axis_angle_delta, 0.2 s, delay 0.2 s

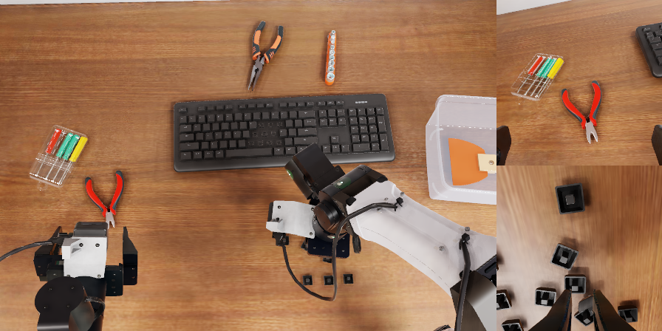R 224 -106 40, 2 2 -100, 99 -13 2, 15. L 214 263 134, 90 9 -43, 1 -98 -18, 94. Camera 27 35 897, 36 -2 -93, -3 -100 1

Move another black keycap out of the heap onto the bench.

right position: -0.5 -0.6 -0.6; rotation: -0.45 0.80 0.39 1.0; gripper: 1.5
left position: 0.0 0.0 0.0; rotation: 0.11 -0.99 -0.02 0.1; gripper: 9.4
